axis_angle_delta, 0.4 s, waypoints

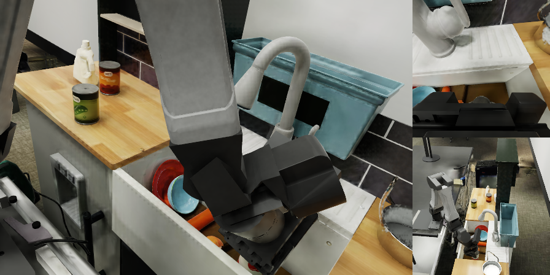R 286 -215 74, 71 -2 -71, -8 -100 -5, 38. Camera -26 -315 442, 69 50 -52, 65 -74 15

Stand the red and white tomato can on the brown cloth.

position: 2.3 -0.8 -0.9; rotation: -0.44 -0.65 0.62 5.5; gripper: 0.0
